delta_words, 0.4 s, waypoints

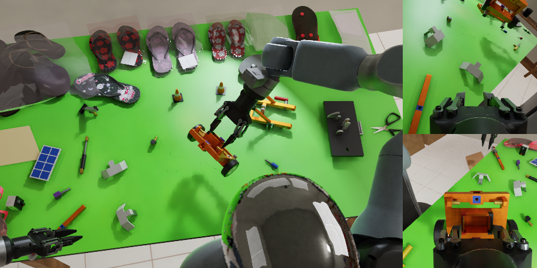R 44 1042 494, -53 71 -46, -65 0 76, 54. L -342 1113 242, 72 60 34, 67 -48 -57, 34. Camera 1206, 0 90 44, 100 0 0

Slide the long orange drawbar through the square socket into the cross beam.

R close 41 L left 150 down 26 near 67 tipaway 15 cw 1 tipleft 21 close 1
